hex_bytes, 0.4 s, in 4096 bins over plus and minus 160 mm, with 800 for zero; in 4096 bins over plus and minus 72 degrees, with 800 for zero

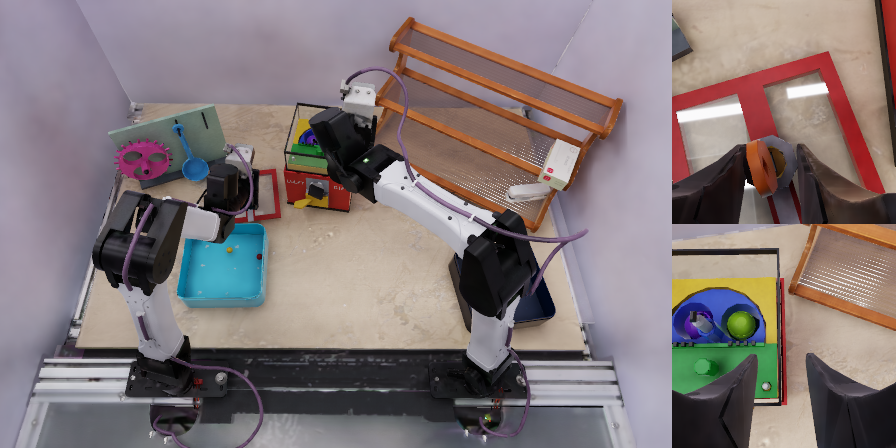R 50 726 599, 15 43 89, 99 0 -16, 37. L -204 930 612, 14 50 86, 99 0 -16, 37. Camera 963, 2 88 48, 100 -2 0

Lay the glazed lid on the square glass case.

7C999971882973583D9358497FD73A7F6794811FFF
